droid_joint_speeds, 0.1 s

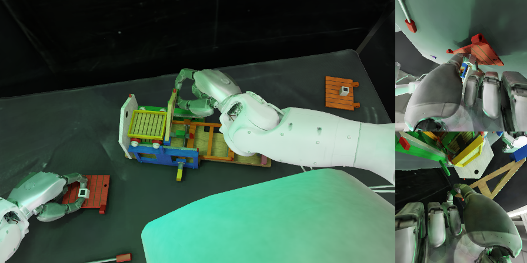R joints 77 -31 -10 87 -77 -33 -26, 549 42 175, 32 69 -65, -95 26 -19, 13, tips -42 -84 195, -42 -105 195, -25 -78 97, -5 -81 92, 14 -86 82. L joints 36 -74 19 85 -98 -16 25, 380 319 42, 4 -44 -90, 99 -13 11, 17, tips -44 81 193, -44 108 194, -27 76 99, -5 78 94, 13 84 84. Camera 159 60 799, 41 -7 -91, -17 -98 0

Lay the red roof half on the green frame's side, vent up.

[0.16, 0.15, -0.31, -0.15, 0.25, -0.20, 0.09, 1.00, 0.000, 0.000, 0.000, 0.000, 0.000, 0.000, 0.000, 0.000, 0.000, 0.000, 0.000, 0.000, 0.000, 0.000, 0.000, 0.00, 0.00, 0.00, 0.00, 0.00, 0.00, 0.00, 0.98, 0.000, 0.000, 0.000, 0.000, 0.000, 0.000, 0.000, 0.000, 0.000, 0.000, 0.000, 0.000, 0.000, 0.000, 0.000]
